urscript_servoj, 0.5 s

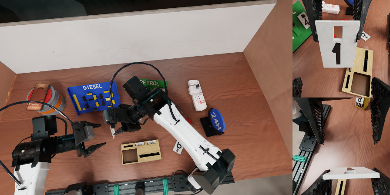R joints 35 96 99 -69 -49 -61, 224 62 294, -22 76 -61, 96 28 0, 43. L joints 4 62 64 -73 59 69, 208 125 276, 24 -83 -50, -96 -28 0, 71. Camera 49 -50 878, 45 -3 -89, -10 -99 -2
servoj([0.6192, 1.6790, 1.7241, -1.2120, -0.8513, -1.0592]) # right
rq_move(139) # right
servoj([0.0675, 1.0870, 1.1114, -1.2731, 1.0303, 1.1973]) # left
rq_move(65) # left

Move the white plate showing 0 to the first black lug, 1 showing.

servoj([0.6201, 1.6780, 1.7241, -1.2121, -0.8469, -1.0599]) # right
rq_move(168) # right
servoj([-0.0241, 1.0460, 1.0547, -1.1065, 0.9845, 1.0339]) # left
rq_move(64) # left
